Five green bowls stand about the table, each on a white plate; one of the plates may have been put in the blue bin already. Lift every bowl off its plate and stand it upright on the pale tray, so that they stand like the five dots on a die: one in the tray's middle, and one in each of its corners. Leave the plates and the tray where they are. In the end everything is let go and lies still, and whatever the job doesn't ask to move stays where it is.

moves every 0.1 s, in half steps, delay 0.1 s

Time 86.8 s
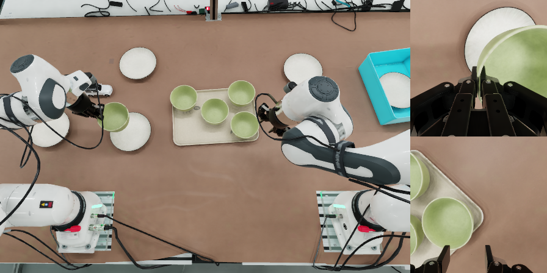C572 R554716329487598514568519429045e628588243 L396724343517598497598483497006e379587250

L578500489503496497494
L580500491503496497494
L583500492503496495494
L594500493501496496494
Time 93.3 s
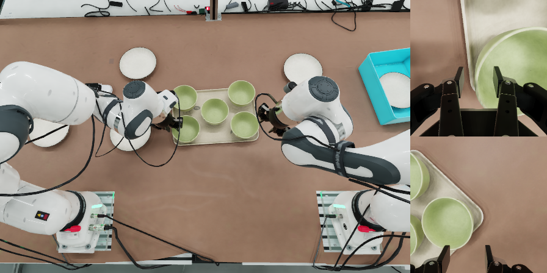C572 R554716329487598514568519429045e628588243 L464749340519598500598481498043e396597291

L472400495
L465380495
L461368494
L459366492
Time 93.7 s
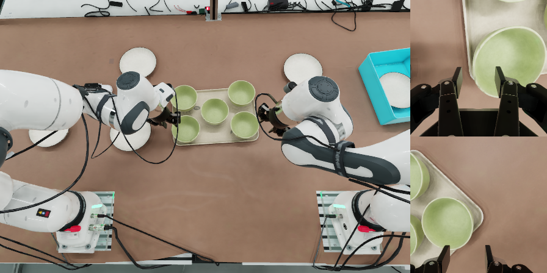C572 R554716329487598514568519429045e628588243 L462736340519598499598481500045e393592279

L462380491
L469396492
L478434494
L484468496
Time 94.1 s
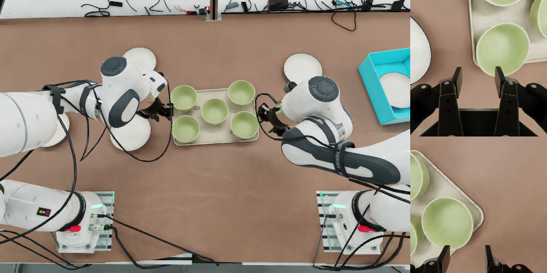C572 R554716329487598514568519429045e628588243 L458719340518598501598482500045e388588261

L491492498
L495504497495504497500
L498504499495504497500
L500502500495504495500
